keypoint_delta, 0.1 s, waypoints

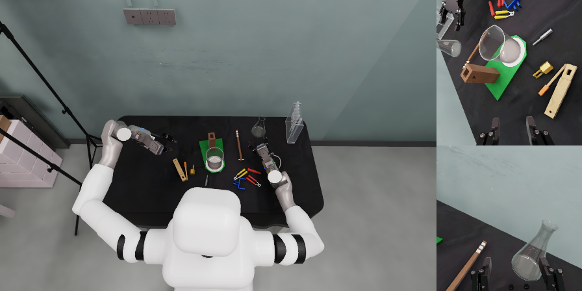R 230 1133 728, -29 12 95, 89 -32 31, 70. L -212 1044 636, 68 72 12, -47 56 -68, 38. Camera 1243, 1 85 52, 100 -2 0

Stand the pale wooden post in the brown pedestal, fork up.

L516511507473514482483530473
